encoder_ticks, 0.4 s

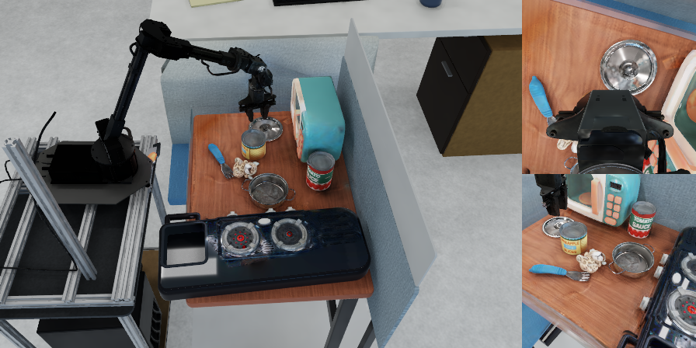R joints 27 28 2 1 59 -81, 337 173 88, -1 0 -100, 96 29 -1, 27. Camera 323 -728 949, 2 63 -78, 100 -2 1
2358,2368,2067,2063,2722,1132,27

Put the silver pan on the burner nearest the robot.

2295,2269,2235,2047,2681,1000,28
